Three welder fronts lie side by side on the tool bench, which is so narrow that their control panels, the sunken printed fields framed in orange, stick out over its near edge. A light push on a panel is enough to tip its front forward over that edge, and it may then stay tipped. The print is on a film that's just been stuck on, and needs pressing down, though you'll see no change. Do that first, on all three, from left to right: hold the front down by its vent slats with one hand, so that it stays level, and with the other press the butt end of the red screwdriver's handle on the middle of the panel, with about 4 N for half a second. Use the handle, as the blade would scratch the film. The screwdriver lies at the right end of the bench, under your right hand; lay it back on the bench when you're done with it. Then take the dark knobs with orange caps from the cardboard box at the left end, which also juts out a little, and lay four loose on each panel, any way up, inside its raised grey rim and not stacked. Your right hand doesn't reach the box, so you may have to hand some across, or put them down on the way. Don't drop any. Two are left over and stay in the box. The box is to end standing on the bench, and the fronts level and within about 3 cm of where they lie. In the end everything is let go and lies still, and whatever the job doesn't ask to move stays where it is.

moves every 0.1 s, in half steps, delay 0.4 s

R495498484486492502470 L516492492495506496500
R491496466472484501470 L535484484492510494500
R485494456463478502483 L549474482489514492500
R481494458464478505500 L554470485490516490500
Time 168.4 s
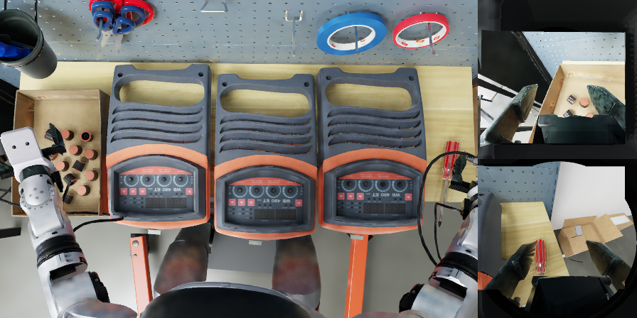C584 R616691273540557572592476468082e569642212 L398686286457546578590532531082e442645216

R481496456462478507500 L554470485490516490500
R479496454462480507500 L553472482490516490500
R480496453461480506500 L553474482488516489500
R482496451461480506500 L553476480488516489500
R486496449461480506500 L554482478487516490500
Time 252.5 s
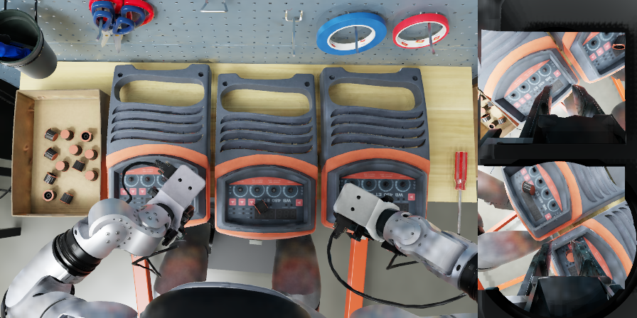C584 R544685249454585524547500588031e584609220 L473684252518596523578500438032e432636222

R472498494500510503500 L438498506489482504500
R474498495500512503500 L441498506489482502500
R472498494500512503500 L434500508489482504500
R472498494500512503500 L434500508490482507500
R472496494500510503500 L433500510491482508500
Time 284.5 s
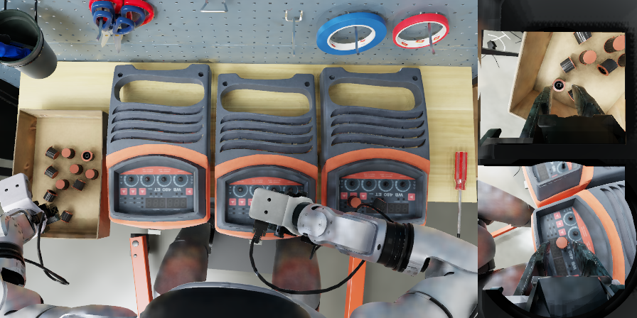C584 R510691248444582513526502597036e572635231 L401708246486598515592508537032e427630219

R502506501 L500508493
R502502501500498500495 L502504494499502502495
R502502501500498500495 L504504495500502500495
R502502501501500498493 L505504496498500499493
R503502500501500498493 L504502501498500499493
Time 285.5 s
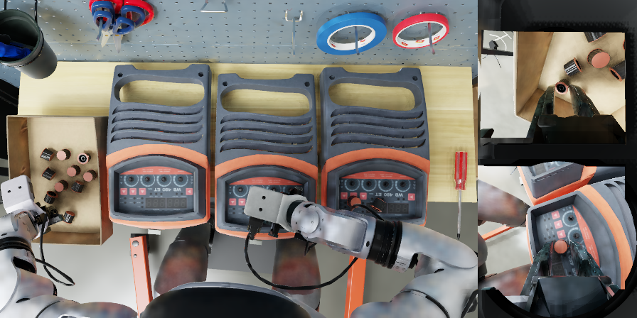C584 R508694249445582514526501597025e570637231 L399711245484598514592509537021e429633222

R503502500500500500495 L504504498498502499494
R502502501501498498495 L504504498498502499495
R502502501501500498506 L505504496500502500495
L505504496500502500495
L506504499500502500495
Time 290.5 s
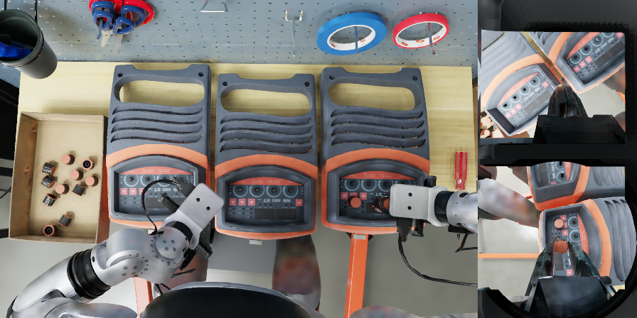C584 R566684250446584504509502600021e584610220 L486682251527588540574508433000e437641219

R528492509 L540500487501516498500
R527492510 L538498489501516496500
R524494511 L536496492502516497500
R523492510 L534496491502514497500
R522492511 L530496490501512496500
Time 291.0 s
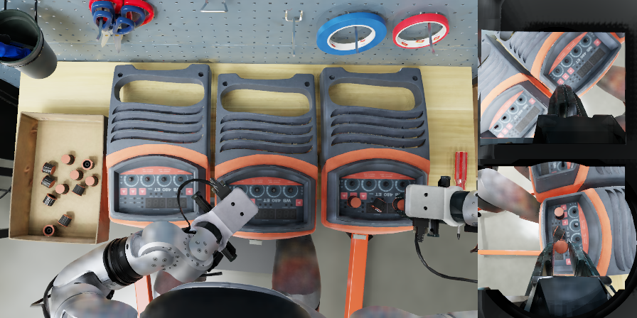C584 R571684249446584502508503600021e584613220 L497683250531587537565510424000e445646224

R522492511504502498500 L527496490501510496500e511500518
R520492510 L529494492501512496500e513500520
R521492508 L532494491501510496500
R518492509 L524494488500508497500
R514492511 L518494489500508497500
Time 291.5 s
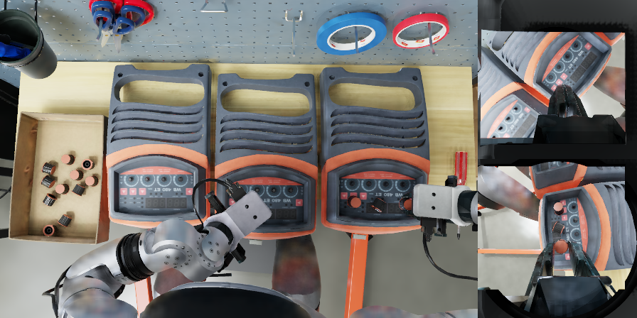C584 R574684250446584502508503600021e584614221 L501683250534587536559511420000e449647226

R513492510 L513494490500506497500
R511492508 L513494490498506496500
R511492508 L512494491499506494500
R510492510 L512494491499506494500
R511494508 L513492492501504496500
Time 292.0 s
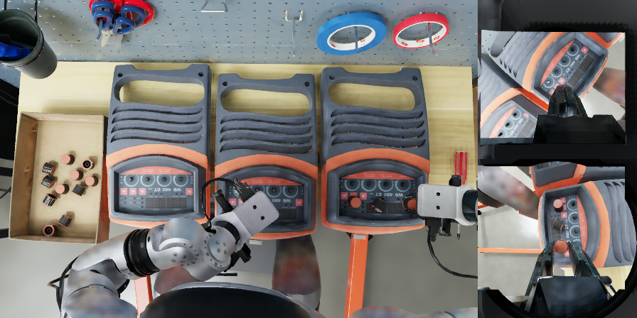C584 R575684250446584502508503600021e584615221 L504683250534587536557511419000e450647228

R511494508 L515490494501504496500
R511492508 L515490494501504496500
R511492508 L513492492501504496500
R510492507 L512492494501504496500
R511492508 L512492494501504496500
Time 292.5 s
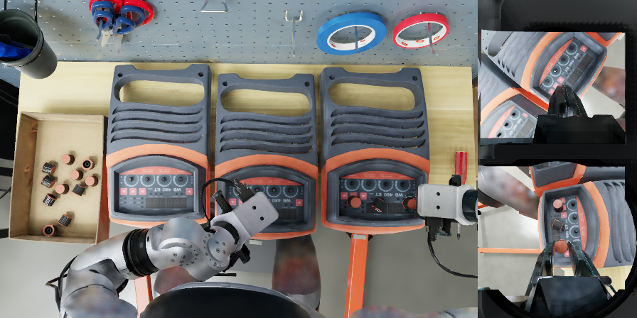C584 R575684250446584502508503600021e584615221 L504684249535587536557511418000e450647228

R511492508 L513492492499504494500
R512492507 L513492492499504494500
R511492508 L513492492501504496500
R511492508 L512492494
R512494507 L512492494501504496500
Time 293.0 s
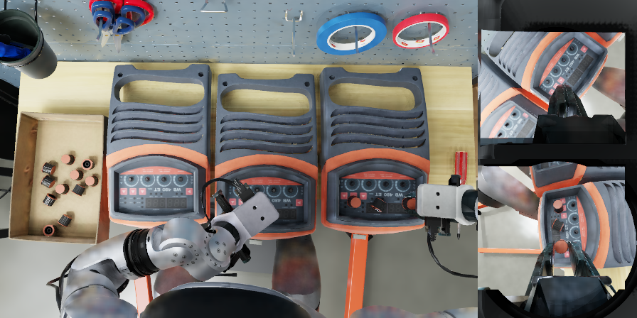C584 R575684250446584502507503600021e584615221 L504684249534587536557511419000e450647228

R514492508 L513492492499504494500
R514492508 L513492492499504494500
R514494508 L513492492499504494500
R514494508504504495500 L513492492501504496500
R514492508504504495500 L513492492501504496500
R512492507 L512492494
R514494505 L513492492499504494500
R514494505 L513492492499504494500
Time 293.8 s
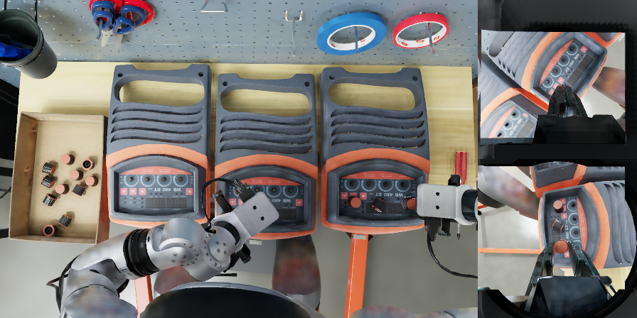C584 R575684250446584502507503600021e584615221 L504684249535587536557511419000e450647228

R514494505 L513492492501504496500
R500512520 L513492492501504496500
R488528533 L513492492501504496500
R493534530 L514492491498506496500
R508530516501504496500 L513492492498506496500
R518522506501504496500 L513492492501504496500
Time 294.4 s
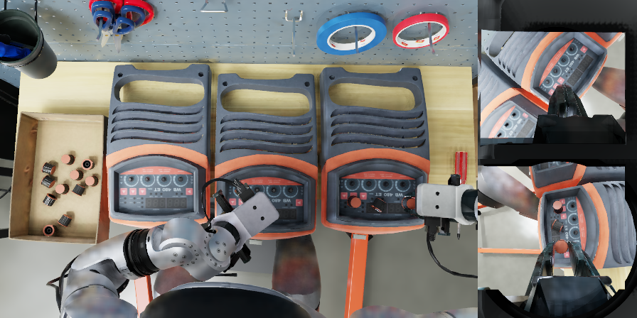C584 R574684250446584502507503600021e583616221 L504684249535587536557511419000e450647228

R518514506 L510492493
R518508503 L510492493
R515506504 L514492491499504494500
R515502504 L514492491499504494500
R514498505 L513492490499504494500
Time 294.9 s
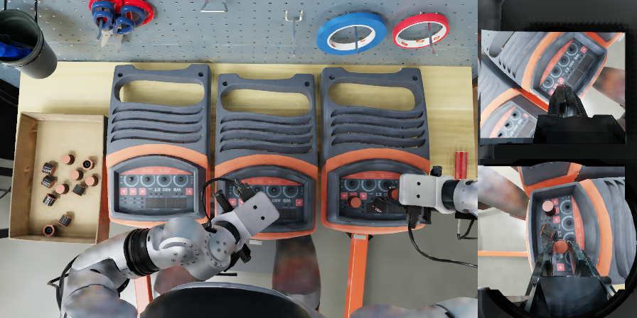C584 R571692254445584503508502600021e581622224 L504684249535587535557511418000e450647228

R514496505501502496514 L512492491499504494500
R512496504501502496511 L512492491501504496500
R512496504502502497505 L513492492501504496500
R512494504 L514492491501504496500
R513494502 L514492491499506494500
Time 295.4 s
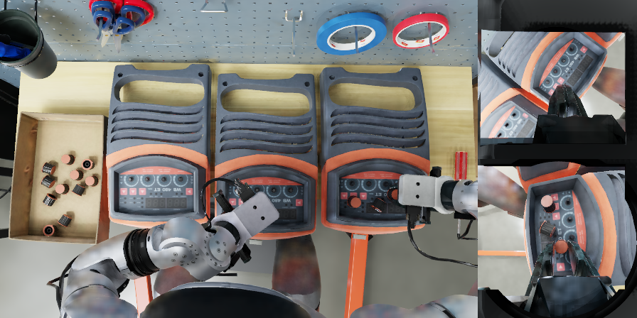C584 R571693254446584503508502600023e580624225 L504683249535587536557511419000e450647228

R513496502 L514492491499504494500
R513490502 L483492490497500498540
R516482502 L451494488493496500540
R516480502 L446490489491494498529
R515474504 L448488489491494496510
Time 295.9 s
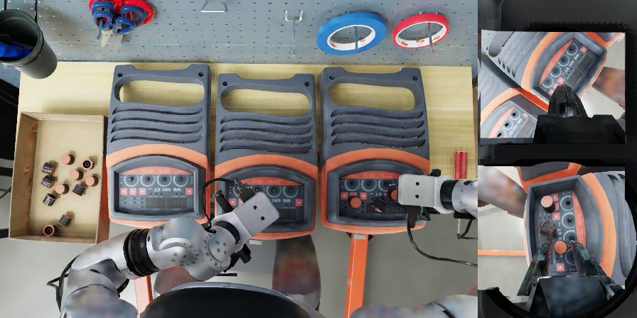C584 R571693254446584503508502600031e580624225 L504684249535587536557511419000e449647228

R514470505 L446488489491492496500
R514470505 L447490490491492496500
R512468504501504498538 L452488491492492494500
R512464501501504498538 L446490492491492496500
R510466500501504498524 L449490494492492497500
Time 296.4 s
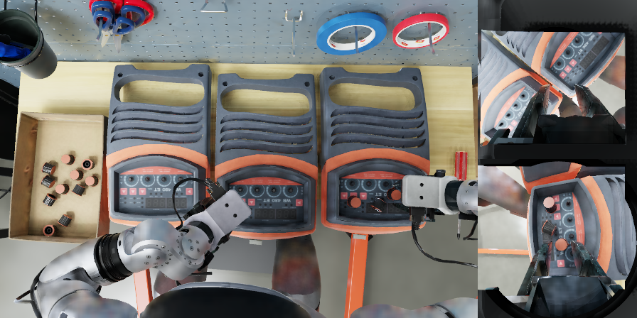C584 R572690254447584502507502600031e582621224 L490684249528590534562510422041e440642225

R506476502502510501505 L450492497494492495500
R508484503503516500500 L445492496494490495500
R511488506503518500500 L447492500495490496500
R511488506504518498500 L449492504495490496500
R511488506504518498500 L440496503494490498500
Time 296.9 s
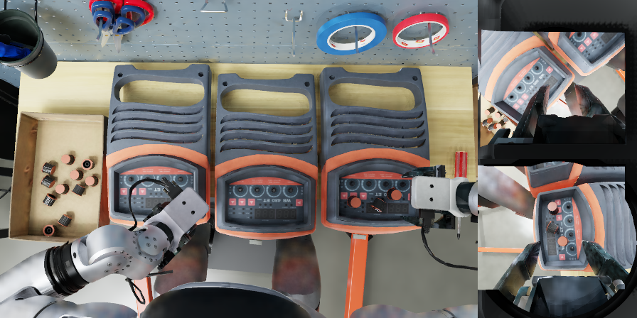C584 R573684253447585502507503600069e583615222 L474684247523593528568505427042e427630221

R512488504503518500500 L442498501494490498500
R512488504503518500500 L442498504496490499500
R512488501501518498500 L438498506496488499500e496436515
R512488501502518497500 L438498506494488501500e501442518
R512490501501518498500 L439500504494486498500
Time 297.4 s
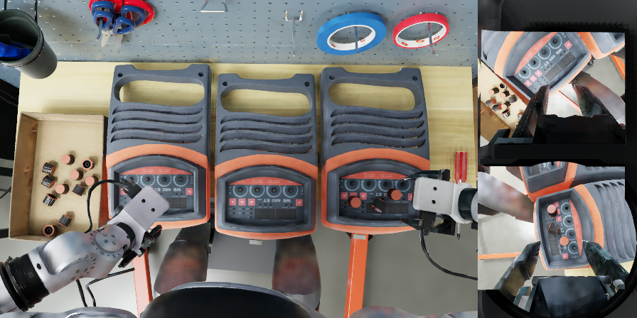C584 R573683252447584508518502598069e584611220 L456684244518596522574502433042e421613218

R512490501501518498500 L435502496491486498500
R514490501501518498500 L436500502494488501500
R513490500502518497500 L435500504494486501500
R513490500502518497500 L430502500492484501500
R513490500501516498500 L428502496492486504500
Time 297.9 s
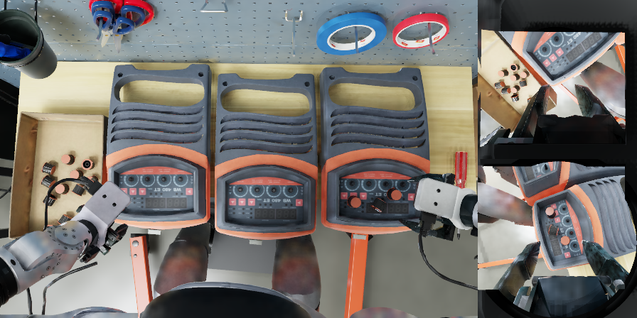C584 R573681251448584513528502596069e584608218 L440684244513598517578501438042e421601220

R513490500501516498500 L426504492490486503500
R514490498501518498500 L420504490489486504500
R515490496502518497500 L423504490489486504500
R514490498502520497500 L424518488488484506500
R515488496502520497500 L424530488487484508500
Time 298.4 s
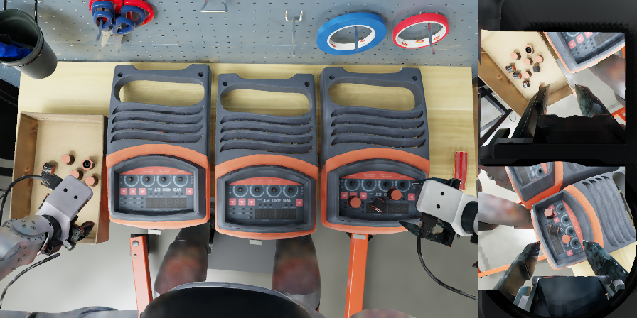C584 R573680250449584519538502593069e584605217 L425684245510599514583499444042e421597223

R512490497500516497500 L437528488488488509500
R512490497500516497500 L455532484487492510500
R514490498500516497500 L476540479487492508500
R515492496500516497500 L484544485488492506500
R514494498501512498500 L485528484491496506500
